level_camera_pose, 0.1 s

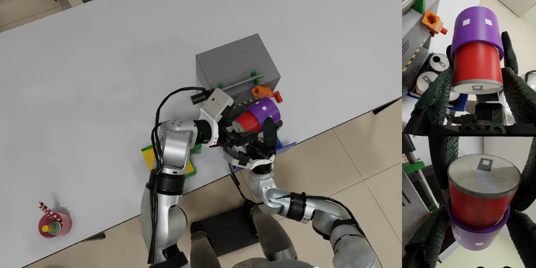R 131 630 231, -11 -62 78, 39 -75 -54, 64. L 94 628 206, 81 52 26, 53 -47 -71, 52. Camera 869, 0 96 29, 100 0 0
R533657308489438578539425446064 L524657302581552526553453429052

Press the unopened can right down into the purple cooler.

R531657306487436576542427446023 L525657302580553527553456428011
